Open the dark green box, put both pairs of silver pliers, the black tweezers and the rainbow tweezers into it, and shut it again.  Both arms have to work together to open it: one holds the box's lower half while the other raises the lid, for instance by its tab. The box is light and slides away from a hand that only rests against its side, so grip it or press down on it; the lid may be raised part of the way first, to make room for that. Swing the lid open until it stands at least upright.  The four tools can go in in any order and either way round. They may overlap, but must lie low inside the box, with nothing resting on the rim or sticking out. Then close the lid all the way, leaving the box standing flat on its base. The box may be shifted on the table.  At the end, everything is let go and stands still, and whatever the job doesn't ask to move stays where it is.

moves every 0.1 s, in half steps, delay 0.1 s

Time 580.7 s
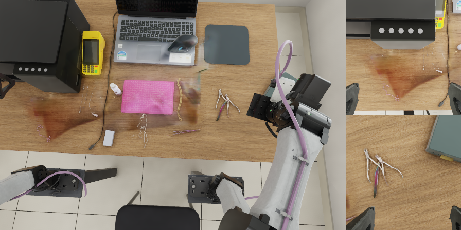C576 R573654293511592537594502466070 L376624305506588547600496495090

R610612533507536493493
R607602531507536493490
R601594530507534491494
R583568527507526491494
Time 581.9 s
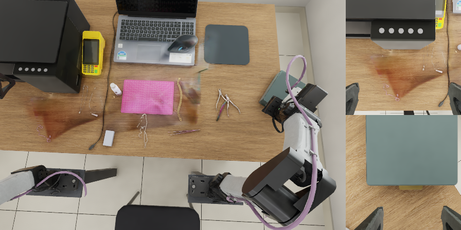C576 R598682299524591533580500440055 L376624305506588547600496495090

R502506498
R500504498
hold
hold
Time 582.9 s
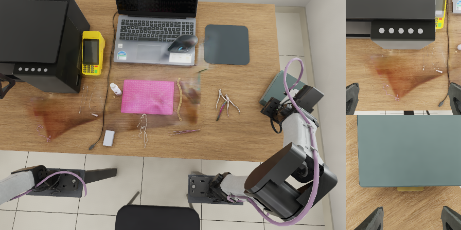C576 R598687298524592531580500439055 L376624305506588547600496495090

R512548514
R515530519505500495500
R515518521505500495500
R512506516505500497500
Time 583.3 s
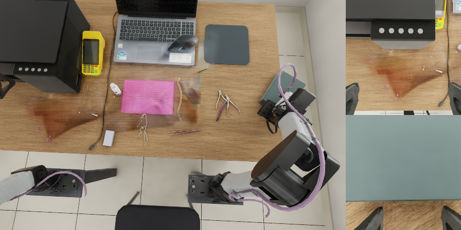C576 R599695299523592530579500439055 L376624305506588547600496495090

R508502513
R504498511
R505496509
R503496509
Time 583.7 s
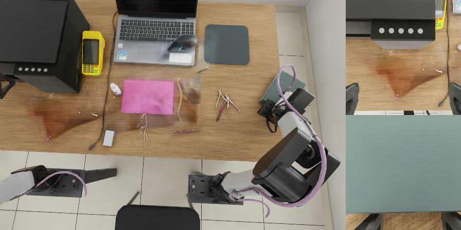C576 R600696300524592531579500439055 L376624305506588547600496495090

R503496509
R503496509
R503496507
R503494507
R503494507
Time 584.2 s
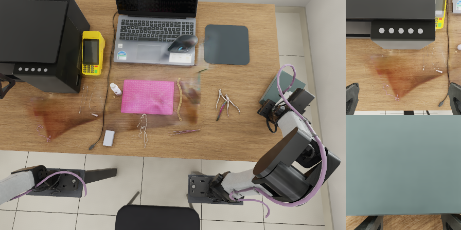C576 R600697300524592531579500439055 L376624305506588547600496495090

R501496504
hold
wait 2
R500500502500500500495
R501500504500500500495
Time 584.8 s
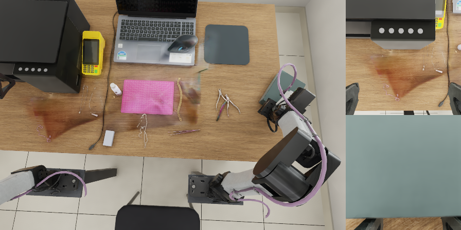C576 R600696301524592532579500439054 L376624305506588547600496495090

R502500502500500500495
R502500502500500500495
R500502500500500500495
R500502500500500500495
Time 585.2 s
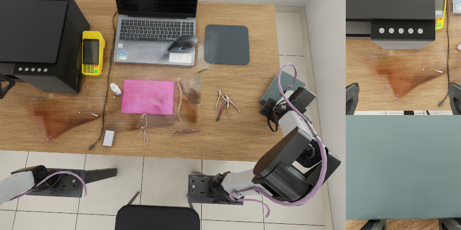C576 R600696301525592532579500439047 L376624305506588547600496495090

R500502500500500500495
R500502500500500500495
R500502500500500500495
R500500500500500500495
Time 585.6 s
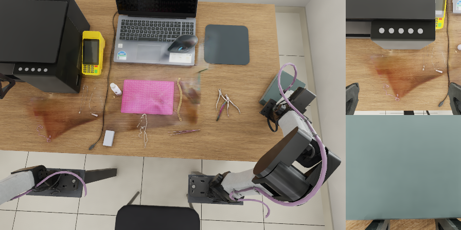C576 R600696301525592532579500439041 L376624305506588547600496495090

R500500500500500500495
R500500500500500500495
R500500500500500500495
R500500500500500500495
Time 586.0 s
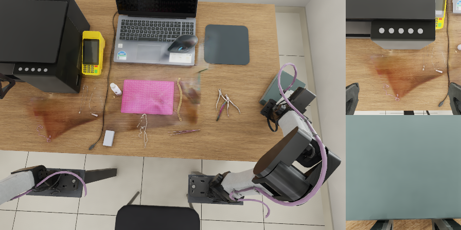C576 R600696301524592532579500439035 L376624305506588547600496495090

R500500500500500500495
R500500500500500500495
R495500491500500500508 L528510492499506494495
R490500484 L553520482500512490495
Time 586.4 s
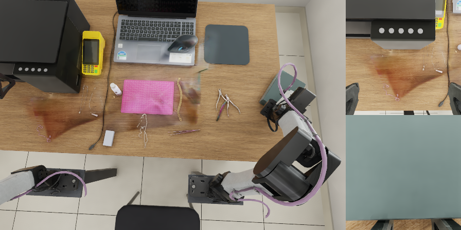C576 R600696301524592532579500439035 L376624305506588547600496495089

R481502469 L598536467499522480495
R471502455 L630540455500530472495
R455502434 L649540452503532466495
R449502423 L652540457502532462495
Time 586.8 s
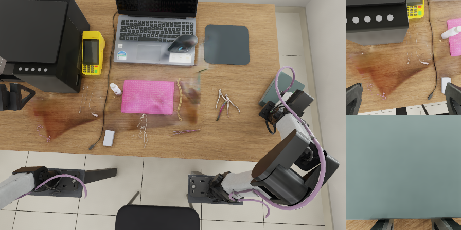C576 R599696299526591533579500439035 L391631299519588543598489481082

R442502416 L651542463502528462495
R438502416496502501500 L653542469502526462495
R434502419496504501500 L654544473502524462495
R431502423498508502500 L655542479502522462495
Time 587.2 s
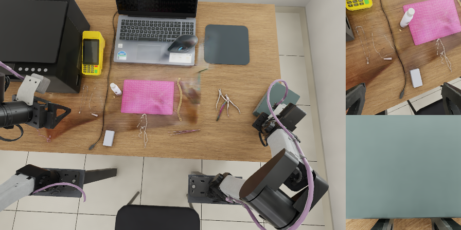C576 R590696287526591533579500438035 L415641290540585535589474462076

R428502428498516502500 L654542487502520460495
R424504430498522502500 L657542492504520460495
R418504439498528502500 L660546498504518462495
R416506442495536503500 L664544501504518464495
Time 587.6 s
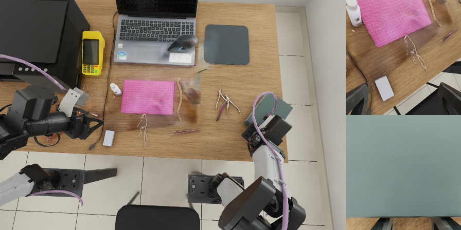C576 R580696277528591532575500434035 L438653285555579525578462450069

R413508448495544503500 L665542505504518462495
R413510450495550503500 L665542507506518462495
R415512450495558503500 L665542507506518462495
R419514449493564503500 L667542506506518462495
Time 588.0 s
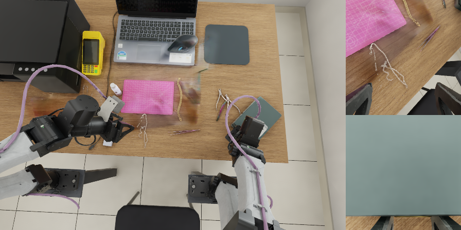C576 R564695275531590529567501425035 L461666283566574517567453443062

R426512452494568501500 L667540506504520462495
R434508455494568499500 L667534504504520460495
R445502465496564497500 L665518507506520458495
R455500467496560497500 L659506506508520459495
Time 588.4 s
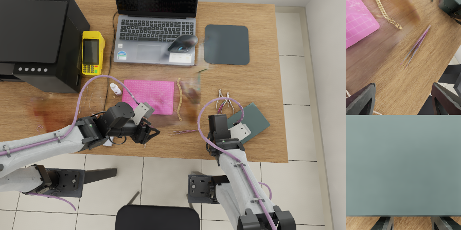C576 R549696273535591521549501413035 L483682282573568508557446438055

R469502465496548497500 L631494504508516463495
R479500466496540497500 L603490504505514470495
R493500467496528497500 L562482502503510478495
R503500470494520497500 L540478502502506484495
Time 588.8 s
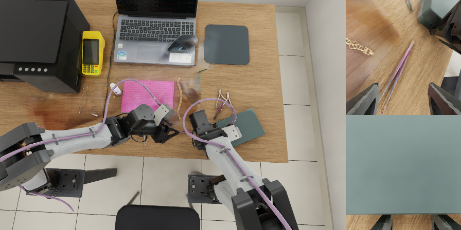C576 R542696273538591515532502405035 L501686282581559504546441433049

R509500471494512497500 L524478500502504488495
R508500473492508497500 L518482499502504490495
R508500475492506497500 L517486497501504492495
R508500475490504496500 L517486497501504492495
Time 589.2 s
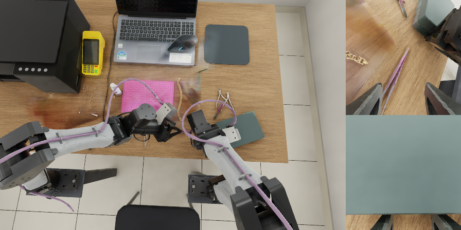C576 R541696273539591514527504404035 L503685283583556504543440432042

R510500477490502496500 L515490496501504494495
R509500479492500497500 L510494498501502496495
R507500481492500497500 L504500499500502498495
R507500483492498497500 L500504500498500500495
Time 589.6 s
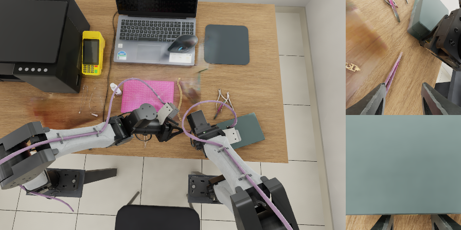C576 R542696271539591512525502403035 L505683282585553503540440431035

R506500489 L498504500500500502495
R503502492 L498502502500500502495
R503502496 L498500502500500502495
L498500502500500502495
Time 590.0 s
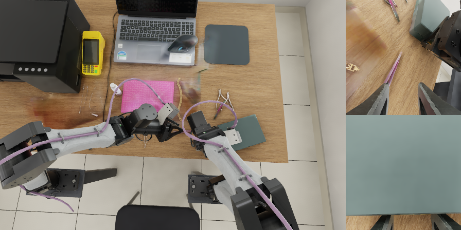C576 R542696270540591510525500403035 L505683282585553502540439431028

L498502502500500502495
L496504501500500502495
L496504499500500502495
L498502500500500502495
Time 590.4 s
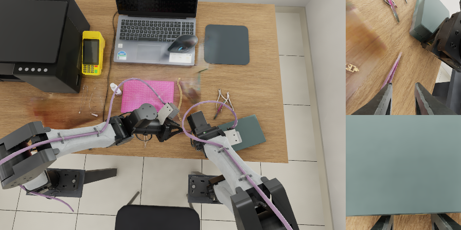C576 R542696269540591510525499403035 L505683282585553502540439431021

L498502500500500500495
L498500500500500500495
L500500500500500500495
L500498500500500500495
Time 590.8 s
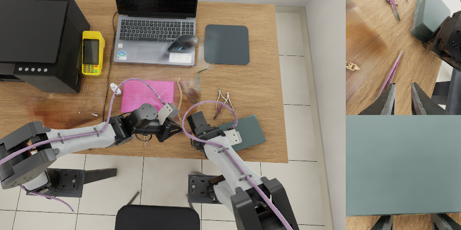C576 R542696269540591510525499403035 L505684282584554502540439432015

L500500500500500500495
L500498500500500500495
L500498500500500500495
hold
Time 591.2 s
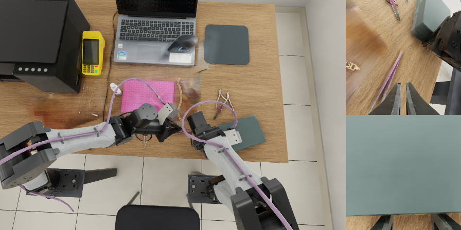C576 R542696269540591510526499403035 L505684282584554502540439432003

hold
hold
R500498502502498500514
R500496502502496500511
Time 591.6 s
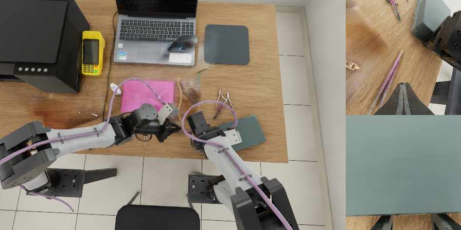C576 R542696269540591509526499403037 L505684282584554502540439432000

R505494505504498501507
R508490511
R506492511504500501495
R504494511504500501495
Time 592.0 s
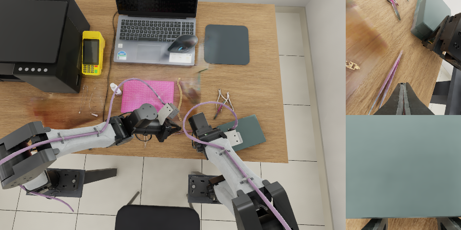C576 R543696268540591510528498404046 L505684282584554502540439432000

R500494512504500501495
R500494510504502501495
R498494510504502501495
R499494508504502501495
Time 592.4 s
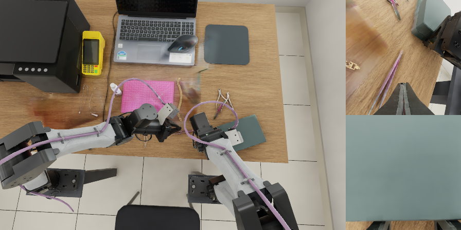C576 R544696269540591510529498404039 L505684282584554502540439432000

R499494508504502501495
R499494508504502501495
R499494506504502501495
R499494506504502501495
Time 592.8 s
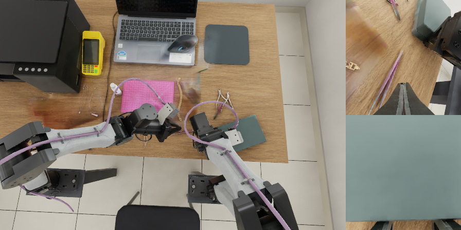C576 R544696269540591510529498404035 L505684282584554502540439432000

R499496506502502500495
R499486506501502506508 L519498483500498500500
R499476506498502512500 L535496467500496502500
R499458506494500525500 L549500469499492504500
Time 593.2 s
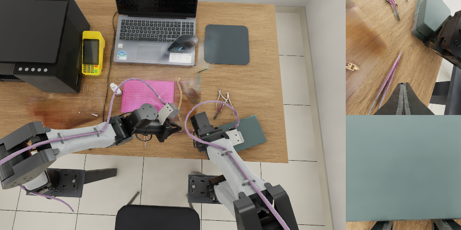C576 R544695269539592510527499404035 L506683281584554502540439431000

R499446504488496537500 L552512480499488508500
R502436500483492544500 L553530498498482514500
R499432496480488550500 L554548506497478520500
R499434494477484555500 L564554508495476519500
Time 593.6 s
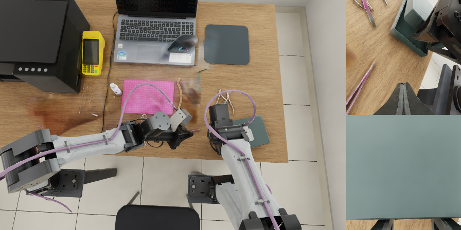C576 R547686271524597507521502402035 L517679276585552502539439431000

R499434496479482557500 L574554503495478519500
R501440496479480557500 L580554504495478519500
R498446498481478556500 L580554508497478522500
R494458497487480545500 L571558515497480522500
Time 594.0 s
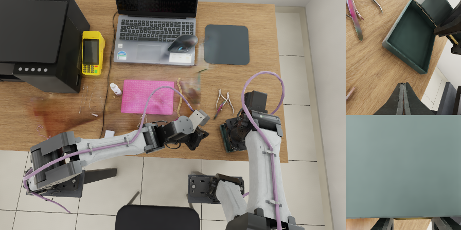C576 R552675272500600498520499402035 L532682276583556508546441434000

R490466498493482533500 L562562516497482522500
R483482495497484522500 L546568517497484520500
R480490499500488516500 L534570515497488518500
R482496501500490512500 L515572510495490517500
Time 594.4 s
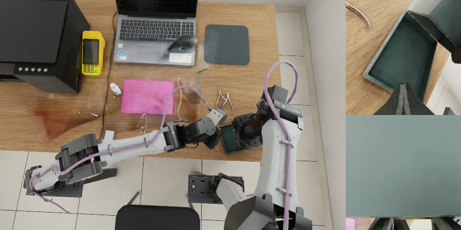C576 R554670272487599494525497403035 L546683278581558512551442437000

R486498502500494510500 L505572507496492514500
R486498502500494510500 L495572503498492512500
R488498502501496508500 L493570503498494510500
R487498504501496508500 L493568503499494508500
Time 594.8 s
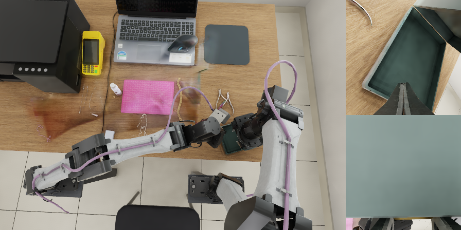C576 R553669272486599493527497404035 L548689279578561512554443438000

R489500504501498506500 L495564503501494506500
R491500505 L497554504501494504500
R493500503 L497544504501494504500
R495500503 L498538502501494504500
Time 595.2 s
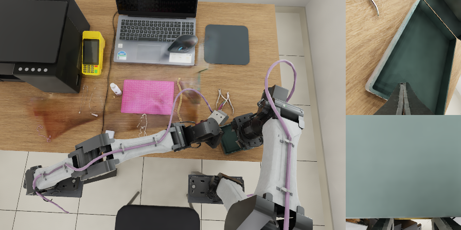C576 R553669272485599493528497404035 L548693279577563512555444439000

R497502504 L498534502
L498532502
L498532502
L496530501
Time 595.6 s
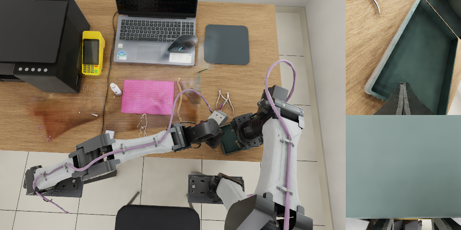C576 R552669272483598493528498404035 L548695279577563513556444439000

L496522501
L494522501
L492522501
L490520500
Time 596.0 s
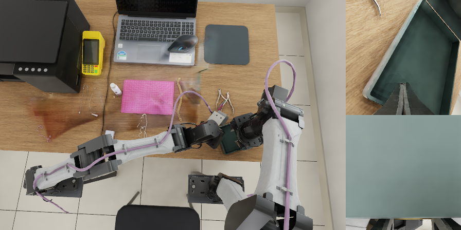C576 R552669272483598493528498404035 L549695279578561515556444439000

L490520498497500506500
L490520498497500506500
L490520498497500506500
L490518498499500506500
L490518498499502506500
L490518498
L490518498
L490518496
L491518495
L490518496
L491518495497502506500
L491516495497502506500
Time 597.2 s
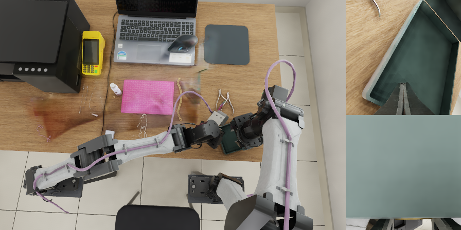C576 R552669272483598493528498404035 L549695279578561515556443439000

L491518495497502506500
R514484504501500496500 L491516495497500506500
R529468509501500492500 L491516495497500508500
R554444518504500488500 L491516495497500508500
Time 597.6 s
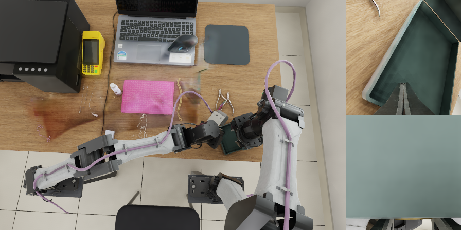C576 R552669272483598493528498404035 L549695279578561515555443439000

R579426526507498483500 L490516496497500508500
R589426528507496481500 L490516496497500506500
R591436528505494479500 L490516496497500506500
R576456522503494480500 L490516496497500506500
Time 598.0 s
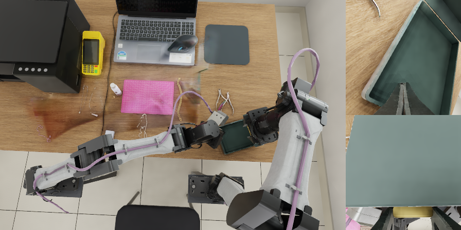C576 R562660275487599495525498403035 L549695279578560515555443439000

R578464522503494480500 L490516496497500506500
R587466526505494481500 L490516496497500508500
R587468526505496479500 L490516496497502508500
R595476529505496481500 L490516496497502508500
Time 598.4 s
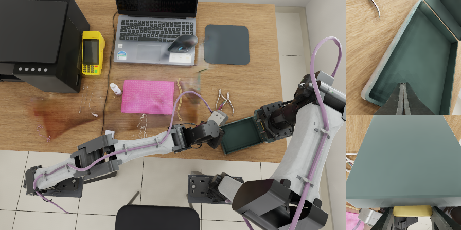C576 R571655278490599496526499403035 L549695279578560515555443439000

R597484529503496482500 L490516496497502508500
R591488528502496484500 L491516495497500508500
R585496527502494486500 L490514496499500508500
R573502523500494488500 L490516496499500508500
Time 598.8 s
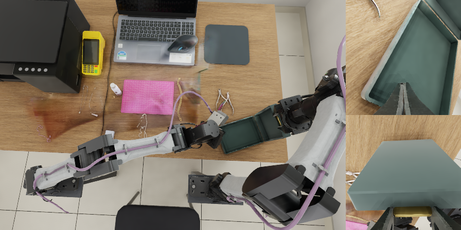C576 R583653282494600498525499403035 L549695279578560515555443439000

R570504521500492490500 L490516496497500508500
R564504520500492490500 L490514496497500508500
R552504516501492492500 L490514496497502508500
R544506515501492492500 L490516496497502508500
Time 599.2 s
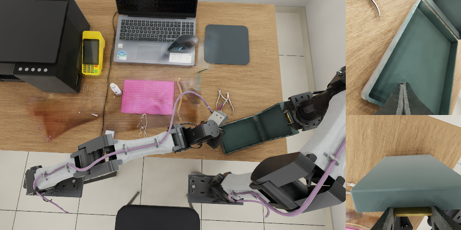C576 R591653284495600498524499403035 L549695279578560515555443439000

R541506512501492492500 L490516496497500508500
R539506512501492492500 L490516496497500508500
R539506512499492492500 L490514496499500508500
R537508512499492494500 L490514496497500508500
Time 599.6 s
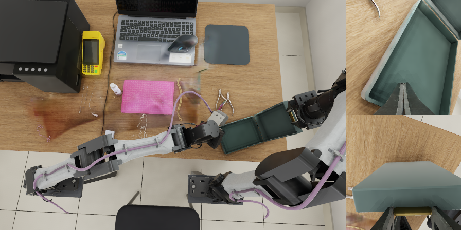C576 R594654285496600498525499403035 L549695279578560515555443439000

R537508512499494494500 L490514496497500508500
R529506509499494494500 L490516496497502508500
R523504506499494494500 L490514496497502508500
R517502505499494494500 L490514496497500508500
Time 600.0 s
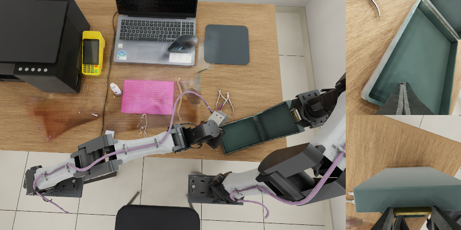C576 R597655286496600498525499403035 L549695279578560515555443439000

R516502504499494494500 L491514495499500508500
R514500504499494496500 L491514495499500508500
R514500502499494496500 L490516496497500508500
R512500502499496496500 L490516498497500508500
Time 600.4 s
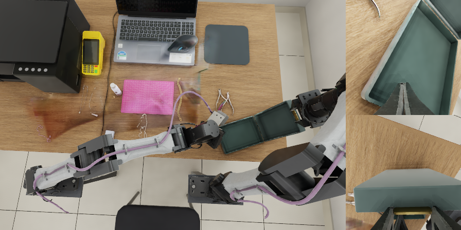C576 R598655287497600498526499403035 L549695279578560515555443439000

R508500501 L490514498497500508500
R506498501 L490516496497502508500
R504498499 L490514496497502508500
R502496498 L490516496497500508500
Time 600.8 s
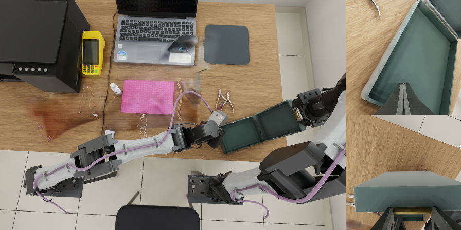C576 R599656287498600498528499404035 L549695279578560515555443439000

R501496496 L490514496499500508500
R501496496 L491514495499500508500
R501496496 L490514496497500508500
R500496498 L490514496497500508500
R500496498 L490514498497500508500
R501496496 L490516496497500508500
R501496496 L490516496497500508500
R500496498 L490516496497502508500
L490514496497500508500
L490514496497500508500
R503498496 L491514495497500508500
L490514496497500508500
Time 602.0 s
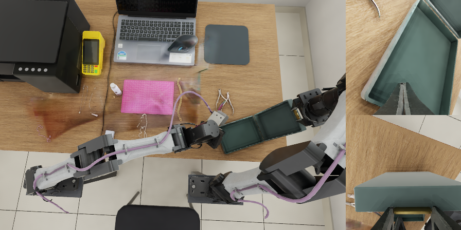C576 R599656287498600498528499404035 L549695279578560515555443439000

L490516496497500508500
R496496497500500498514 L506472501501500494500
R492496497500500498511 L519430505505500483500
R484480496502500498507 L523404508506500477500
R477464494504500499500 L525378508508500473500
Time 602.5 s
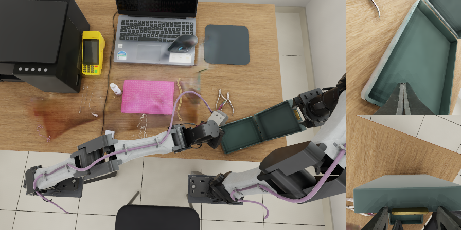C576 R601655287501600497528497404046 L549695279578560515555443439000

R469446505507494497500 L525362508509500471500
R461434516507488497500 L527344508509500469500
R437458555504462501500 L494318527512500474500
R416490584501442506500 L463294545514502476500
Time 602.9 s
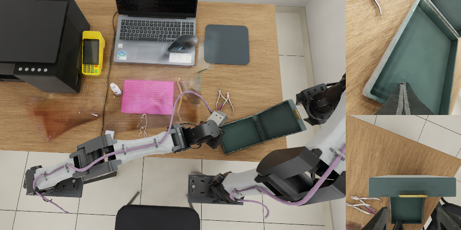C576 R600647290508600501531498405046 L548695279577562515556444439000

R399524602496424510500 L406260560519504481500
R401548606494418511500 L366234583523504479500
R401572594494416511500 L318236575525506482500
R400582586496416510500 L293250555527508482500
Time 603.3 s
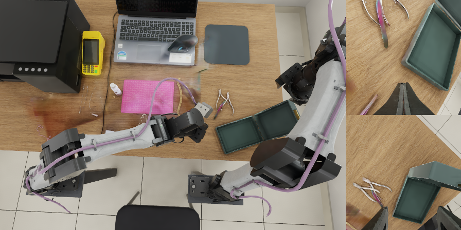C576 R586647305508600503563497423046 L526681285571569516562451438000

R394598571499416508495 L273300514526512486500
R388620558498416510495 L266344484526516490500
R386636545498418510495 L282394458524518491500
R386634543502420510495 L299424449522518491500
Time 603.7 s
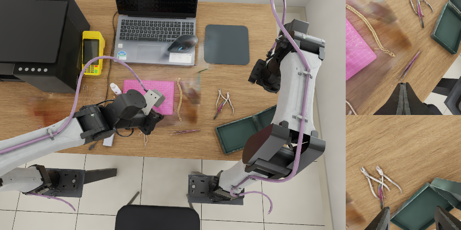C576 R571661315507600503589495455042 L483663287565574517564458436000

R394624542505426509495 L344446448520516489500
R401616541504430511495 L376460451520516487500
R418598532502444510495 L425462464521514483500
R432582520502454510495 L453460477519512481500
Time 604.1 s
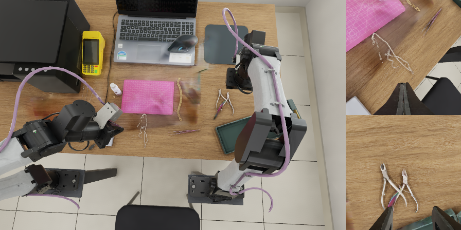C576 R557677321507600506599494490036 L452665277560579514564463433000

R454556507500472512495 L492446497520510477500
R468538497498482512495 L514436512522506473500
R477530492496490512495 L527430520523504471500
R476530486494492513500 L529428523523504471500
